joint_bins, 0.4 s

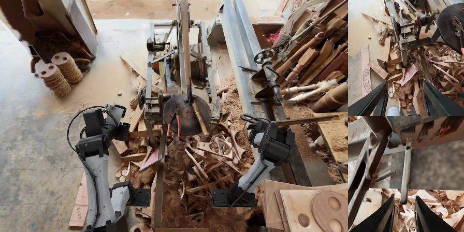R joints -26 117 44 18 20 61, 335 -487 -96, 33 -55 -76, -93 -4 -37, 29. L joints 14 57 69 -62 20 21, 259 258 228, 67 -19 -72, -26 -97 1, 50. Camera -89 41 923, 49 0 -87, 1 -100 1

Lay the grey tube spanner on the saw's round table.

130 141 130 141 129 130 71 128 128 128 128 128 128 130
